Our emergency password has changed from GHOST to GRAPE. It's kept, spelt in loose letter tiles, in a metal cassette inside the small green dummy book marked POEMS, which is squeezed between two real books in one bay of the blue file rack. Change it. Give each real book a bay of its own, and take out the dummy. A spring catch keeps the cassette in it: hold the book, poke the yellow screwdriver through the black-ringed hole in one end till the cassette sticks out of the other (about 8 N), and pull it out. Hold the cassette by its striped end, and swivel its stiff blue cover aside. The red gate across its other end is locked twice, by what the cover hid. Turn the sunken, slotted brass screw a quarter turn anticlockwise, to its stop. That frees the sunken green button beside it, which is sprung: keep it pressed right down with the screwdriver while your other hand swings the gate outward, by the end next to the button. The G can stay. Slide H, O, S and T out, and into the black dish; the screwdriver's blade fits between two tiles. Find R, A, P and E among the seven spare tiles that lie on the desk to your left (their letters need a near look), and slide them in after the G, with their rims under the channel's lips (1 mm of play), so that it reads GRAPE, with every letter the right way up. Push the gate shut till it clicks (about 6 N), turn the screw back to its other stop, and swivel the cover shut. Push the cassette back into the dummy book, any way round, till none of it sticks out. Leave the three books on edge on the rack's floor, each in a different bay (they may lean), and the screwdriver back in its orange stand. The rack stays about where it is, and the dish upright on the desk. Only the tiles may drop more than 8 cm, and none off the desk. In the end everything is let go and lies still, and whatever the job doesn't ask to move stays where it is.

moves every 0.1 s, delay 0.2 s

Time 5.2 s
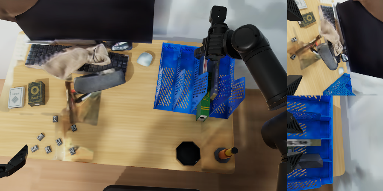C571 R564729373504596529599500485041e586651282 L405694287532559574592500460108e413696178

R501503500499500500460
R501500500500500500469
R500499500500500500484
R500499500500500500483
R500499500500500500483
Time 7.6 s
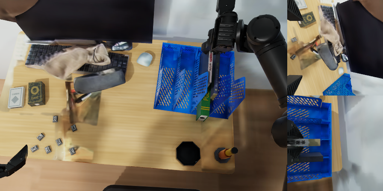C571 R564712370503596529599502485017e593646281 L405694287532559574592500460108e413696178

R500477495
R500455489
R501443490
R502445490
R502445489
R502445489500500499490
R502444489e503461494
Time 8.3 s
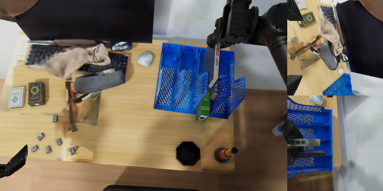C571 R564690365503596528599501485017e596639279 L405694287532559574592500460108e413696178

R503444489e503453490
R501450492502501498490
R494457495502501497490
R479482500
R471500506
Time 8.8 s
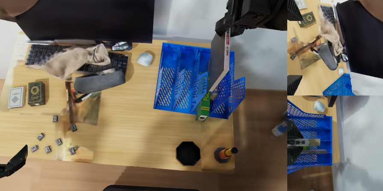C571 R562662358503596529599501486017e595623277 L405694287532559574592500460108e413696178

R476510505
R488521505
R498532508
R500538507
R501537507
